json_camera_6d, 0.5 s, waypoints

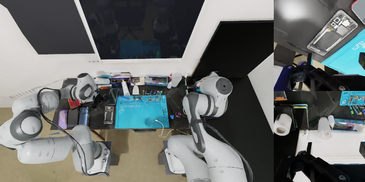R 356 -22 921, 0 -1 100, -100 1 0, 88. L -273 132 1164, 24 69 69, 80 -54 27, 87. Camera 1203, -2 -46 -89
{"right": {"position": [0.356, -0.022, 0.921], "rotation": [0.010, 1.000, 0.005, -1.000, 0.010, 0.005], "gripper": 0.088}, "left": {"position": [-0.273, 0.132, 1.164], "rotation": [-0.556, -0.483, 0.676, 0.796, -0.543, 0.266], "gripper": 0.087}}

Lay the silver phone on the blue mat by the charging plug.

{"right": {"position": [0.356, -0.022, 0.921], "rotation": [0.010, 1.000, 0.005, -1.000, 0.010, 0.005], "gripper": 0.088}, "left": {"position": [-0.248, 0.172, 1.233], "rotation": [-0.025, -0.674, 0.738, 0.999, -0.037, 0.000], "gripper": 0.088}}
